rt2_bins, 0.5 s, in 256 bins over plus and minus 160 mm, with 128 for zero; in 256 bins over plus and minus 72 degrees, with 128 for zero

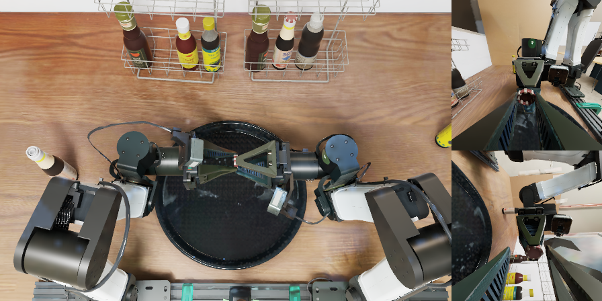R 249 2 187, 0 100 0, 2 0 100, 54. L 255 23 196, 0 -100 0, -100 0 0, 28. Camera 28 30 896, 34 1 -94, 0 -100 0

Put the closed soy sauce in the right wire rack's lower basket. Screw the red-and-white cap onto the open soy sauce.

0 128 128 128 128 128 128 107 128 128 128 128 128 128 188
